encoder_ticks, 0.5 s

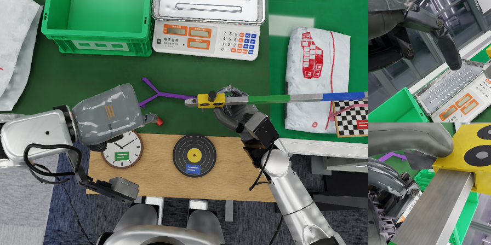R joints -19 -11 34 -82 -11 9 -26, 390 -79 279, -7 98 17, 100 8 -3, 19, tips 64 141 100, 66 141 131, 26 100 80, 22 99 84, 8 124 87. L joints -55 32 -51 -131 -25 -53 13, 308 79 351, 29 -23 -93, -43 83 -34, 68, tips 47 -113 134, 25 -157 151, -11 -109 87, -17 -112 85, -26 -133 88. Camera 209 -22 908, 20 2 -98, 9 -100 0
1831,1918,2437,1120,1918,2150,1756,19,64,141,100,66,141,131,26,100,80,22,99,84,8,124,87,1426,2413,1467,562,1763,1447,2192,68,47,-113,134,25,-157,151,-11,-109,87,-17,-112,85,-26,-133,88

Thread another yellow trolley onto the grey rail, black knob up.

1835,1923,2430,1117,1921,2153,1760,38,68,135,108,68,146,132,26,100,80,22,99,84,8,124,87,1426,2413,1467,562,1763,1447,2192,70,47,-113,134,25,-157,151,-11,-109,87,-17,-112,85,-26,-133,88
